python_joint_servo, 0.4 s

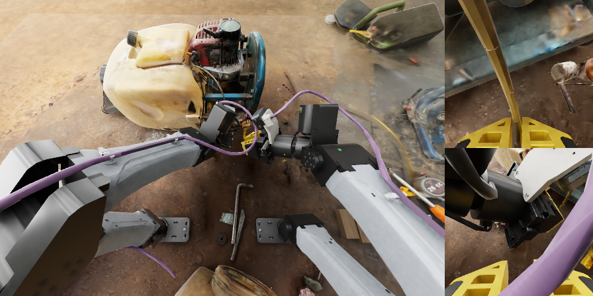R joints 4 62 38 -28 -48 -28, 246 -69 163, 36 77 -53, 81 -54 -23, 15. L joints -37 93 47 -4 -13 -12, 339 3 68, 63 -20 -75, -33 -94 -3, 3. Camera 57 2 557, 39 0 -92, 1 -100 0
right.servo_j([0.069, 1.075, 0.655, -0.488, -0.843, -0.481])
right.gripper.move(0.015)
left.servo_j([-0.641, 1.621, 0.815, -0.072, -0.223, -0.209])
left.gripper.move(0.003)

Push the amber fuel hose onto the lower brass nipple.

right.servo_j([0.329, 0.896, 0.455, -0.258, -0.435, -0.461])
right.gripper.move(0.014)
left.servo_j([-0.591, 1.532, 1.049, -0.712, -0.063, -0.181])
left.gripper.move(0.000)
